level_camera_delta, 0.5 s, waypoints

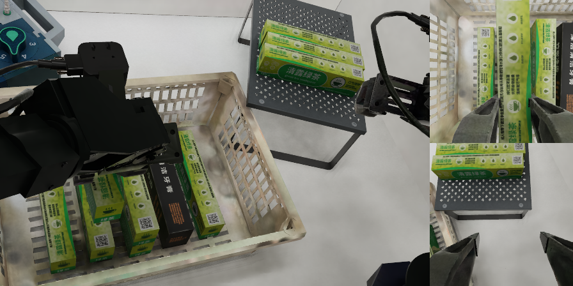R 368 450 439, 4 79 61, 100 2 -9, 69. L -10 530 327, -14 92 36, 94 1 34, 26. Camera 713, 21 78 58, 97 -26 0

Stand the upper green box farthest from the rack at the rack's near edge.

R505499482500500498500 L503495503502500499474
